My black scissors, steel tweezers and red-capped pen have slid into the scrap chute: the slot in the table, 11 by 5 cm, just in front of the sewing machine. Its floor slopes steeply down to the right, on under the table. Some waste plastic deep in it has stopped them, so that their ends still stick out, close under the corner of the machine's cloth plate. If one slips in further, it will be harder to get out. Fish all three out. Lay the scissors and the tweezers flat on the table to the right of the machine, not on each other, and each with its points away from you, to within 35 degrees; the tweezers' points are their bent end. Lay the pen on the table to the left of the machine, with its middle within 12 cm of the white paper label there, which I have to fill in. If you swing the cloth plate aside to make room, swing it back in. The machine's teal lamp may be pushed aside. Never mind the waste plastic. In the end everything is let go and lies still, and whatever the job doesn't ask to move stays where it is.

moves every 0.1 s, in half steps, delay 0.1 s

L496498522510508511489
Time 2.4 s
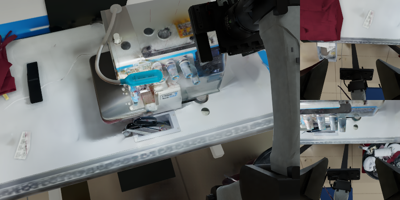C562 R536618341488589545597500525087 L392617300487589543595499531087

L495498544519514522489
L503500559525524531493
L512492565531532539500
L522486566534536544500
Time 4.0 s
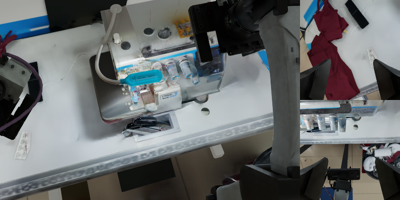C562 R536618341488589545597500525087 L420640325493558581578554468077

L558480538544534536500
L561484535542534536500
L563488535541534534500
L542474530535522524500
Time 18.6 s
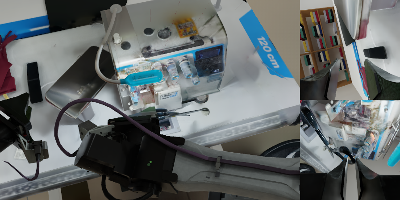C562 R500644321492554584497416554015 L422665337554532578483595473045

R601508487491524510490
R604508488490526514490
R609504485491528518490
R605504484492530521490
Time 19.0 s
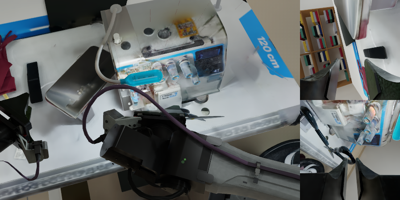C562 R513641320498554584512417554015 L422665337554532578483595473045

R585512483492526516490
R581508482492526521490
R577504481495528526490
R582500478498534532490
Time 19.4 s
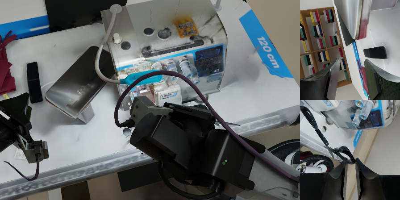C562 R527638319504554584531419550015 L422665337554532578483595473045

R581500476500536537490
R573502476500536537490
R566502476504536540490
R554502477506534541490
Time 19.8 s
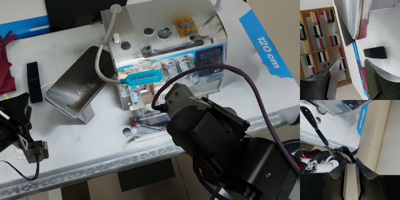C562 R541635317513552585554425538015 L422665337554532578483595473045

R544502481507534543490
R535508486509534544490
R526512495511534544490
R515508504517532546490
